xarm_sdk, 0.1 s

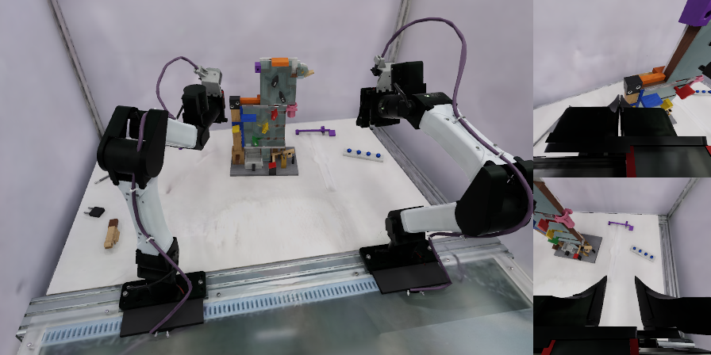R 288 -291 270, 90 4 -44, 4 -100 0, 54. L 473 113 258, 92 -40 3, -40 -92 -1, 0. Camera -472 137 727, 76 -14 -63, -17 -98 0
right.set_servo_cartesian([287.7, -291.4, 270.4, -179.5, -63.9, 2.1])
right.set_gripper_position(513)
left.set_servo_cartesian([473.0, 112.8, 258.4, -22.3, -88.4, 178.7])
left.set_gripper_position(0)

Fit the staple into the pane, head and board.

right.set_servo_cartesian([287.6, -291.4, 270.2, -179.5, -63.9, 2.2])
right.set_gripper_position(511)
left.set_servo_cartesian([466.8, 135.3, 248.1, 113.5, -88.8, 47.8])
